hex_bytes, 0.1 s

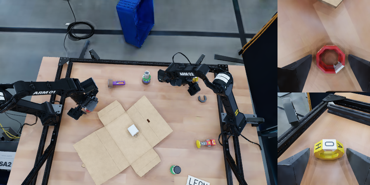R 324 971 491, 73 58 37, 45 0 -89, 61. L -264 980 317, 14 99 -9, -51 -1 -86, 62. Camera 992, 1 92 38, 100 -1 0

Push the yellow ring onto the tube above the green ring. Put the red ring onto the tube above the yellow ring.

800800800800800800472800800800800800800457
